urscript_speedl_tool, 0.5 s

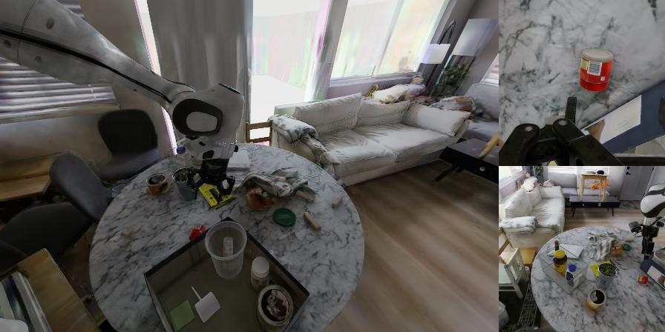R -134 444 449, -26 96 -13, 96 26 -2, 69. Camera 606, 0 57 82, 100 0 0

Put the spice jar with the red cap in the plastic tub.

speedl(in_tool([0.037, -0.020, 0.099, 0.09, -0.22, 0.01]), a=5)
rq_move(54)
